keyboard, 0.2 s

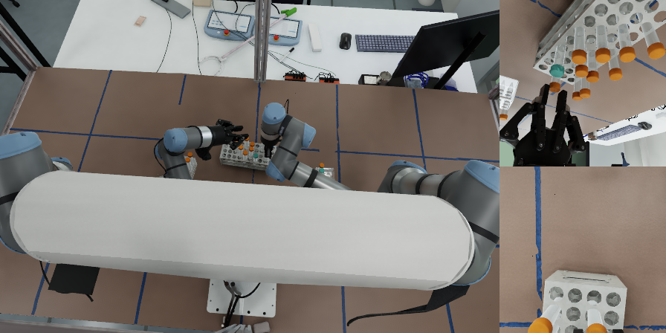R 78 1254 647, -3 100 3, -8 3 -100, 29. L -26 1122 660, 72 55 42, -51 0 86, 36. Camera 1394, 0 91 42, 100 0 0

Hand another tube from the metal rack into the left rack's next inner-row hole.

R> f2 x1
